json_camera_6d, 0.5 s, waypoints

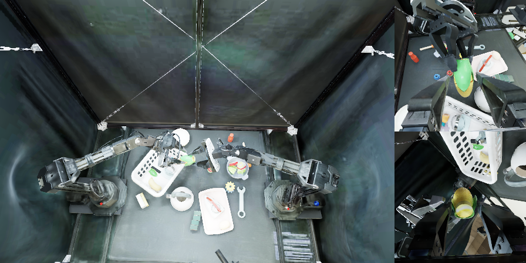R -23 125 1020, -86 20 47, 35 91 24, 42. L -61 113 1004, 84 35 41, -13 87 -47, 44. Camera 1248, 1 -45 -89
{"right": {"position": [-0.023, 0.125, 1.020], "rotation": [0.375, -0.372, 0.849, 0.345, 0.906, 0.244], "gripper": 0.042}, "left": {"position": [-0.061, 0.113, 1.004], "rotation": [0.522, -0.348, -0.779, -0.127, 0.871, -0.474], "gripper": 0.044}}

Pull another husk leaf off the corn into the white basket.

{"right": {"position": [-0.023, 0.125, 1.019], "rotation": [0.375, -0.371, 0.849, 0.345, 0.906, 0.244], "gripper": 0.000}, "left": {"position": [-0.051, 0.117, 1.008], "rotation": [0.523, -0.351, -0.776, -0.124, 0.870, -0.477], "gripper": 0.045}}
